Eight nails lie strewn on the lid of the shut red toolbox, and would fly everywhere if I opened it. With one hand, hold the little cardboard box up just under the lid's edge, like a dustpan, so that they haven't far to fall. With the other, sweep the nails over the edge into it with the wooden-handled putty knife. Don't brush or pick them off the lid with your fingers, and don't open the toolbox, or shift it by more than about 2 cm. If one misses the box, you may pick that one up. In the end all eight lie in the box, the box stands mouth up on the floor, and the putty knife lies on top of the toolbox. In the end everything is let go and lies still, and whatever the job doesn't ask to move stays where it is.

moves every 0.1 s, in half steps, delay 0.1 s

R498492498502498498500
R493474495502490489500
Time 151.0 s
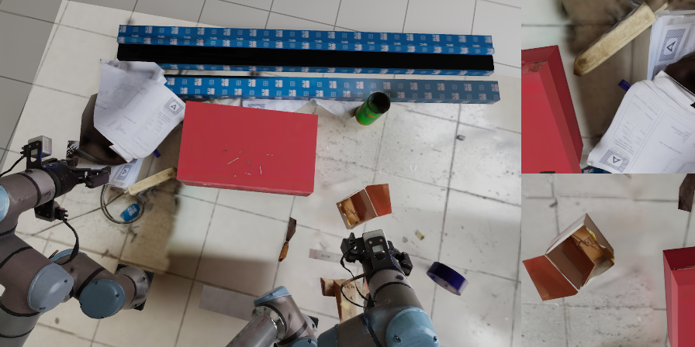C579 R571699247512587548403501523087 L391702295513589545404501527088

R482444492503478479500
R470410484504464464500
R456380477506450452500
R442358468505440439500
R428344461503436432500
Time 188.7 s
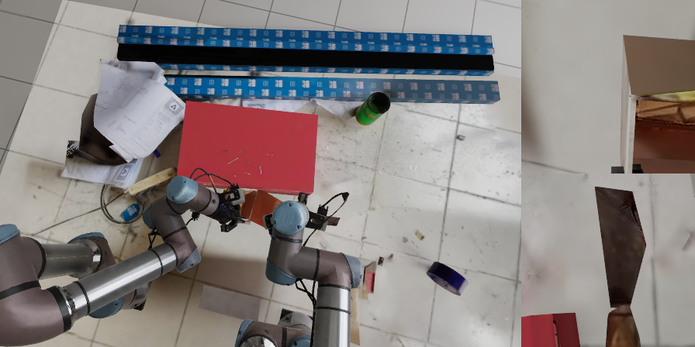C579 R536754267521597509469515406024 L487774260551583476518517597005

R497454659519580512490
R495458661519582512490
R493464661519584512490
R491470662520584514490
R489476662520584514490
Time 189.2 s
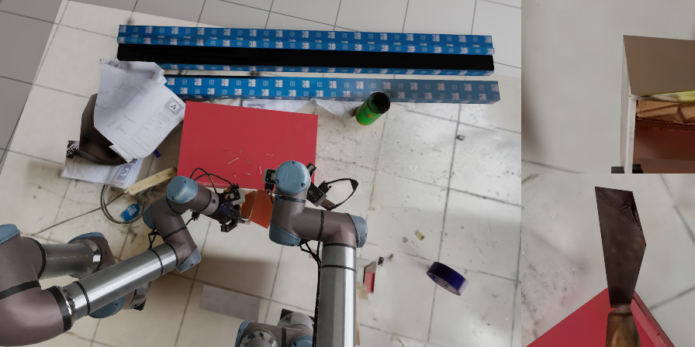C579 R536747289519598510436521426024 L487774260551583476518517597005

R489482660520584514490
R486488657518582514490
R485492653518582514490
R482498648515580513490
R480504640515578513490
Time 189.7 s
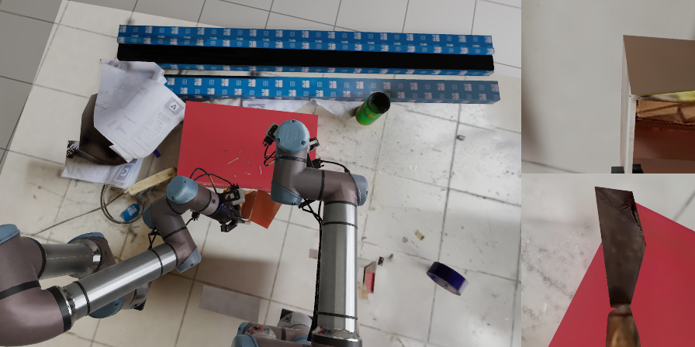C579 R534744315517598512408520467024 L487774260551583476518517597005

R481508633515574513490
R479514626513572513490
R479516617513568511490
R479518607511564512490
R479520597511558512490
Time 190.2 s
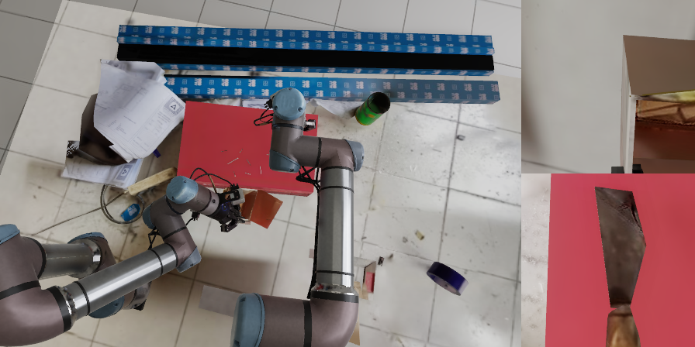C579 R532745334516598514401516503024 L487774260551583476518517597005

R480520586508554510490
R482520576508548508490
R484520565506542509490
R486518554506534507490
R489516541503526505490
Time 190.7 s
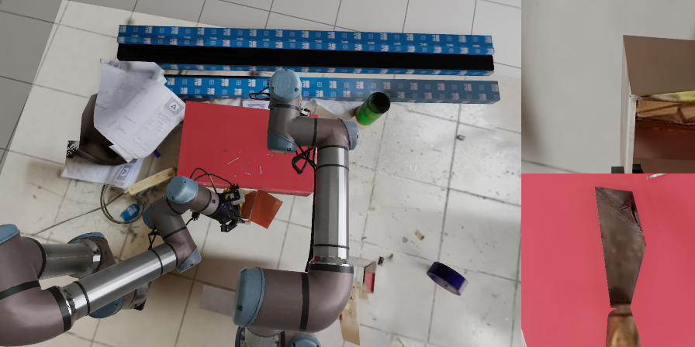C579 R529748348515598514406509534024 L487774260551583476518517597005

R491512531503518503490
R494508518502512502490
R496506511500508502490
R497504505
R498502502
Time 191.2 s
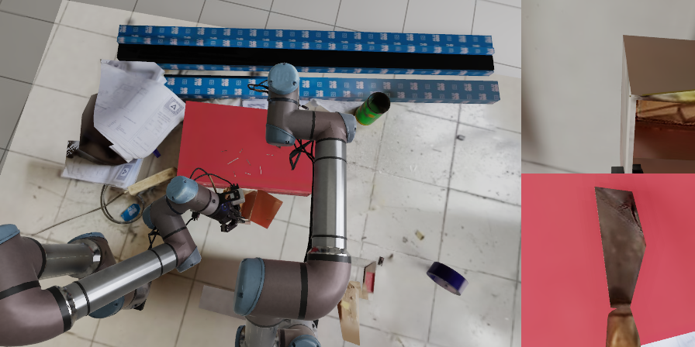C579 R528749353514598514410507543024 L487774260551583476518517597005

hold
hold
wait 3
R496510493 L499500504
R493520485 L500498508
R489528480 L501498512
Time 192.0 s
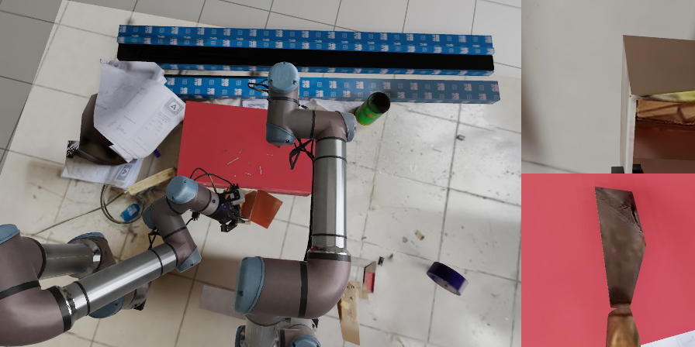C579 R528750353514598514410507544024 L487774260551583476518517597005

R491522479502498502490 L501496512
R488514474 L503498512
R485508469502500502490 L502498510
R481502463 L502498510
R477500460500504500490 L502500508
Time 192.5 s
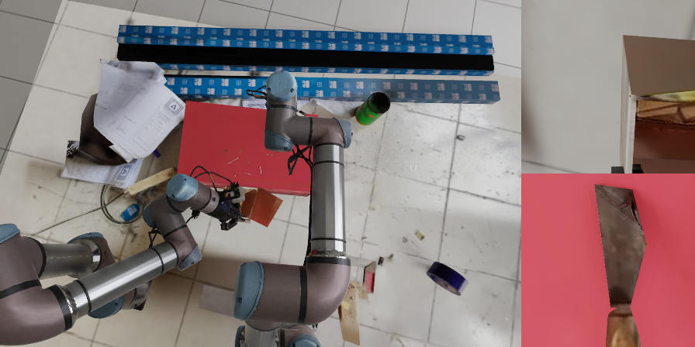C579 R526753349513598514410506543024 L487774262551583476518517597005

R476498458 L500498510
R477498460 L500500510
R479496460 L500500510
R479496460502504500490 L500500510
R476496458 L500500508
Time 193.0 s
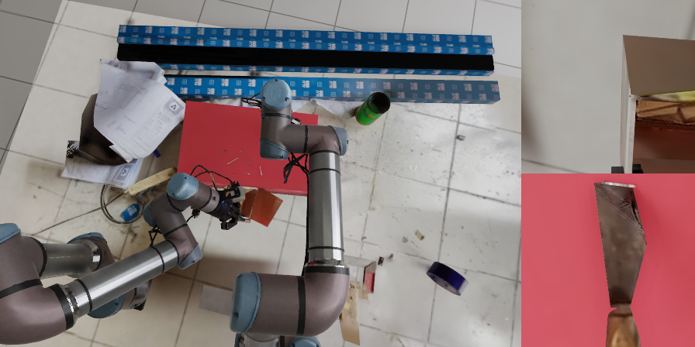C579 R522754343513598514411506545024 L487774262551582475519518597005

R476496456 L500500508
R476498456500504500490 L500500508
R476498458 L500500508
R476498458500504498490 L500500508
R476498458 L499498506
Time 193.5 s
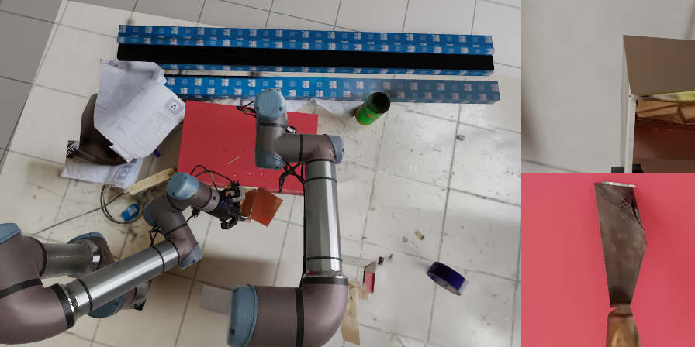C579 R519754338513598514412506546024 L487774262551582475519518597005

R476496458502504500490 L499498506
R476496458 L499498506
R474496457502504500490 L499498506
R474498459 L499498506
R474498459500504500490 L499498506
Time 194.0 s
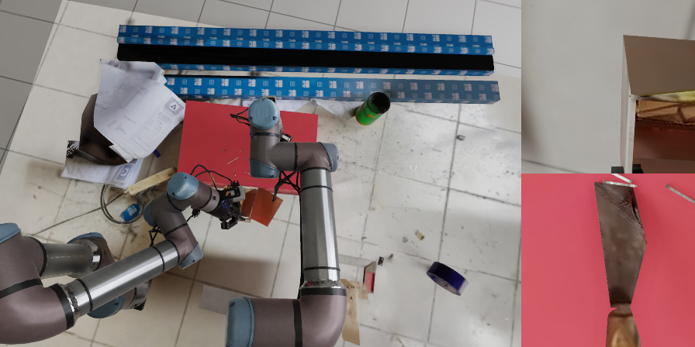C579 R515754331514598513412506548024 L487774262551582475519518597005

R474498459 L499498506
R474498459500504500490 L499498506
R474498457 L499498506
R474498457502504500490 L499498506
R474498457 L499498506
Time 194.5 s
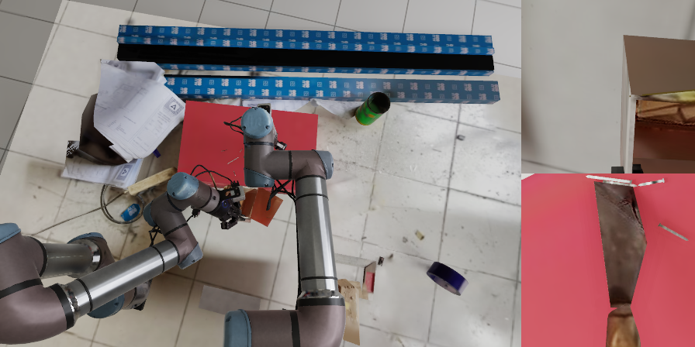C579 R511754325514598513413506550024 L487774262551582475519518597005

R480496468 L499498506
R481496469502504498490 L499498506
R479496470 L499498506
R479498470 L499498506
R479498470 L499498506
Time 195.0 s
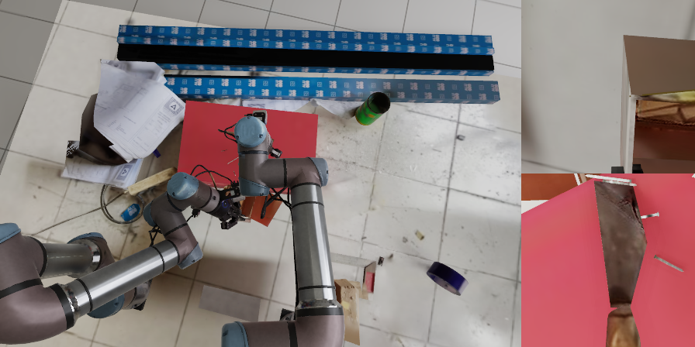C579 R507754319515598513414506551024 L487774262551582475519518597005

R479498470 L499498506
R481498471 L499498506
R482498473 L499498506
R485498477 L499498506
R485496479 L499498506
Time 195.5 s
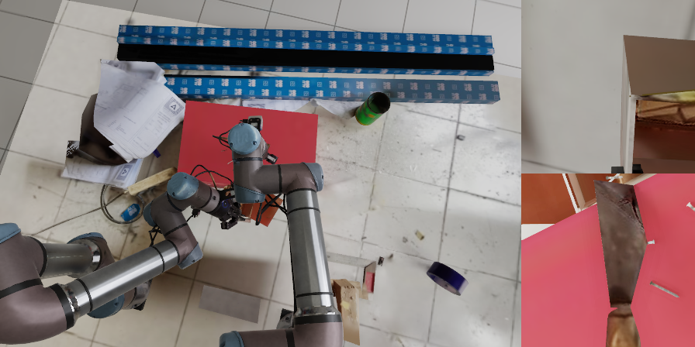C579 R504754315515598513415506552024 L487774262551582475519518597005

R488496482 L499498506
R491492486 L499498506
R493490489 L499498506
R496486493 L499498506
R497486495 L499498506
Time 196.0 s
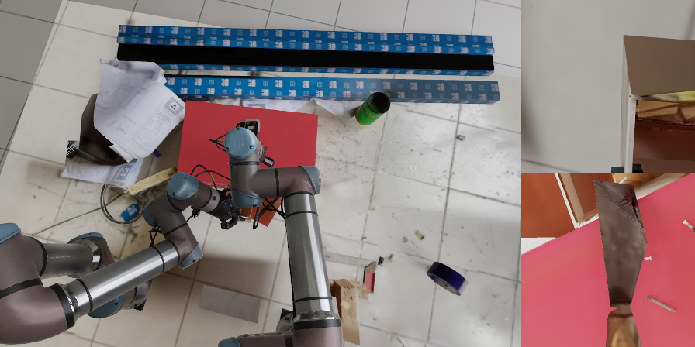C579 R502754313515598513415506552024 L487774262551582475519518597005

R499488496 L499498506
R500486498 L499498506
R502486500 L499498506
R502486500 L499498506
R502486500 L499498506
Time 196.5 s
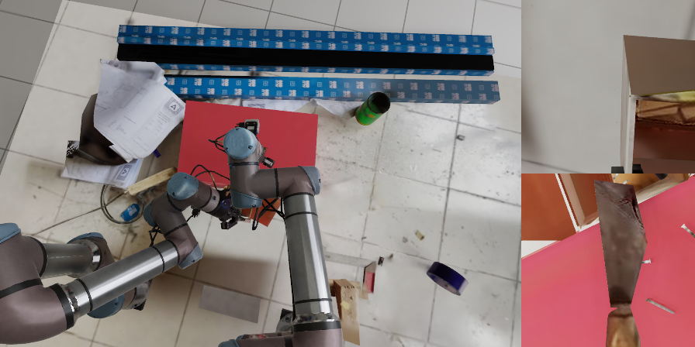C579 R502753312515598513415506552024 L487774262551582475519518597005

R502486500 L499498506
R502486502 L499498506
R502488502 L499498506
R502488502 L499498506
R502488502 L499498506
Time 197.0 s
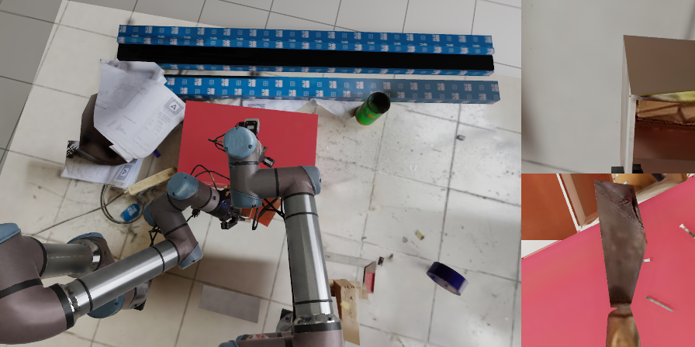C579 R502751312515598513415506552024 L487774262551582475519518597005

R502486502 L499498506
R502486502 L499498506
R504486501 L499498506
R504488501 L499498506
R504490501 L499498506
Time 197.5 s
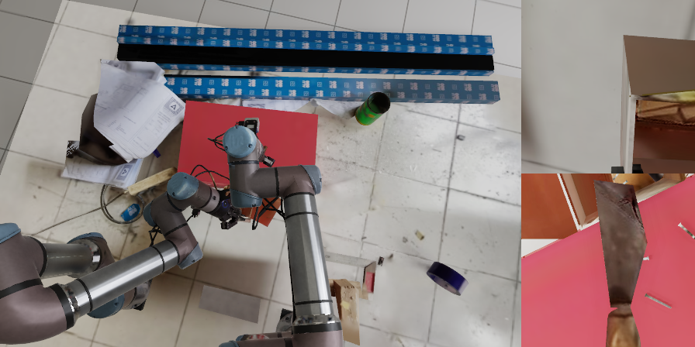C579 R502750312515598513415506552024 L487774262551582475519518597005

R504492501 L499498506
R504494501 L499498506
R502494500 L499498506
R502496500 L499498506
L499498506
